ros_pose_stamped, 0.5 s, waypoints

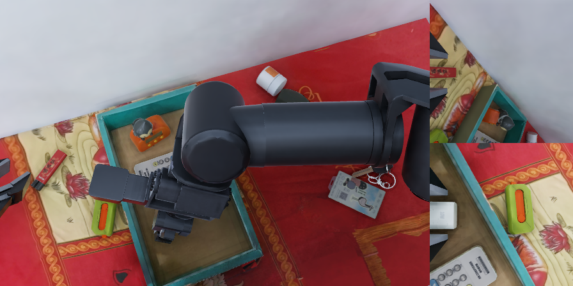R 331 71 35, 10 22 -97, 89 -45 -1, 47. L 455 284 101, 53 -62 -58, -76 -66 0, 36. Camera 145 44 840, 34 -11 -94, -30 -95 0
right_pose: {position: {x: 0.3305, y: 0.0714, z: 0.0354}, orientation: {x: -0.845, y: -0.521, z: -0.103, w: 0.068}}
right_gripper: {position: 0.0468}
left_pose: {position: {x: 0.4549, y: 0.2844, z: 0.1013}, orientation: {x: 0.808, y: -0.368, z: 0.419, w: 0.192}}
left_gripper: {position: 0.0356}

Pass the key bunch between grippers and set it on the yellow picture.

right_pose: {position: {x: 0.3257, y: -0.0126, z: 0.1061}, orientation: {x: -0.806, y: -0.575, z: -0.120, w: 0.071}}
right_gripper: {position: 0.0474}
left_pose: {position: {x: 0.4549, y: 0.2842, z: 0.1016}, orientation: {x: 0.808, y: -0.368, z: 0.418, w: 0.192}}
left_gripper: {position: 0.0367}
